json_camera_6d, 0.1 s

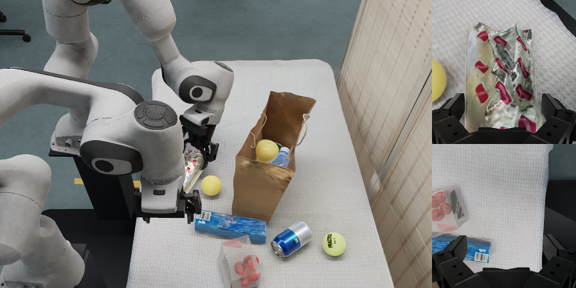R -106 168 939, -2 66 75, -100 -2 -1, 85. L -80 55 1359, -31 86 39, -79 -47 40, 85. Camera 1108, 0 -66 -75
{"right": {"position": [-0.106, 0.168, 0.939], "rotation": [-0.006, 0.749, -0.662, -1.000, -0.016, -0.009], "gripper": 0.085}, "left": {"position": [-0.080, 0.055, 1.359], "rotation": [-0.534, 0.184, -0.825, -0.785, -0.469, 0.404], "gripper": 0.085}}

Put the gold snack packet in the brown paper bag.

{"right": {"position": [-0.106, 0.168, 0.939], "rotation": [-0.006, 0.749, -0.662, -1.000, -0.016, -0.009], "gripper": 0.085}, "left": {"position": [-0.080, 0.060, 1.362], "rotation": [-0.536, 0.184, -0.824, -0.785, -0.466, 0.407], "gripper": 0.085}}
